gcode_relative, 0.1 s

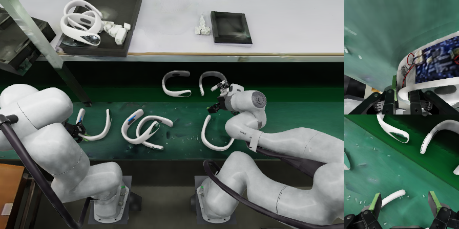R 440 -285 180, 43 32 -85, 61 -80 1, 88. L 291 463 40, -4 -50 -86, 96 -26 11, 20. Camera -102 -48 1116, 46 0 -89, 0 -100 0

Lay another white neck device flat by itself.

T1 G91 G1 X0.0 Y0.0 Z0.0 A0.0 B0.0 C0.0 S87.6
T2 G91 G1 X0.0 Y0.0 Z0.0 A-0.1 B0.1 C-0.1 S6.1
